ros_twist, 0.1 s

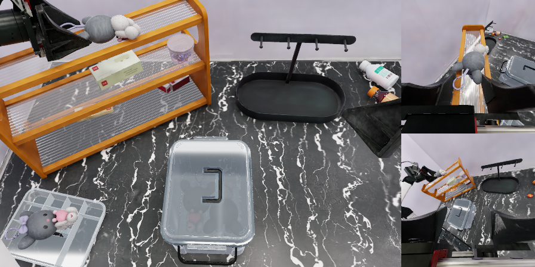R 261 -196 369, 87 46 -18, 32 -80 -50, 92. L 507 288 314, 53 -82 -20, -84 -54 -3, 63. Camera 4 0 705, 56 7 -83, 4 -100 -6

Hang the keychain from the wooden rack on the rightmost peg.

right_twist: {linear: {x: 0.000, y: 0.000, z: 0.000}, angular: {x: 0.00, y: 0.00, z: 0.00}}
right_gripper: {position: 0.092}
left_twist: {linear: {x: -0.033, y: -0.011, z: 0.133}, angular: {x: -0.02, y: 0.00, z: 0.06}}
left_gripper: {position: 0.022}
